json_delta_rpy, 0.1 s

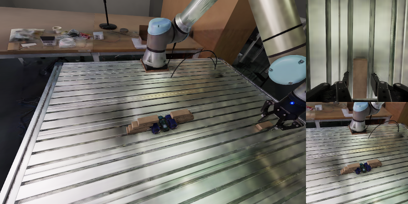R 560 356 18, 0 -1 -100, 100 0 0, 43. Camera 688 -270 415, -64 29 -72, 29 95 12

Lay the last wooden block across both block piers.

{"arm": {"position": {"x": -0.2, "y": 0.1, "z": 1.0}, "rotation": {"roll": 0.0, "pitch": 0.0, "yaw": 0.4}, "grip": 0.03}}
